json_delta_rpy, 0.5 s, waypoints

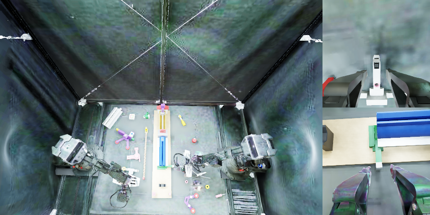R -26 -99 64, -2 70 -71, 100 2 -2, 29. L -112 190 16, 1 0 -100, 12 99 1, 33. Camera -208 17 1216, 45 -1 -89, 2 -100 2

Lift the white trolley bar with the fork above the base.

{"right": {"position": {"x": 0.0, "y": 0.2, "z": 0.1}, "rotation": {"roll": 0.0, "pitch": -0.1, "yaw": 0.1}, "grip": 0.50}, "left": {"position": {"x": 0.1, "y": 0.3, "z": -2.9}, "rotation": {"roll": -0.1, "pitch": 0.0, "yaw": -0.1}, "grip": 0.00}}
